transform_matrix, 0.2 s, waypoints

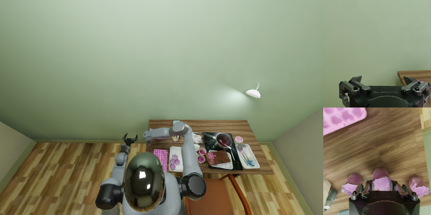R 565 -24 38, 44 -23 -87, 47 88 1, 41. L 543 228 168, 95 -14 -29, -15 -99 -1, 102. Camera -98 -64 1289, 65 -2 -76, -6 -100 -3
right matrix: -0.766 0.473 0.435 0.565 0.415 0.881 -0.228 -0.024 -0.491 0.006 -0.871 0.038; gripper: 0.041
left matrix: 0.282 -0.147 0.948 0.543 -0.050 -0.989 -0.139 0.228 0.958 -0.008 -0.287 0.168; gripper: 0.102

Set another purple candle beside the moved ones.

right matrix: -0.769 0.476 0.427 0.562 0.419 0.880 -0.225 -0.024 -0.483 0.006 -0.876 0.037; gripper: 0.024
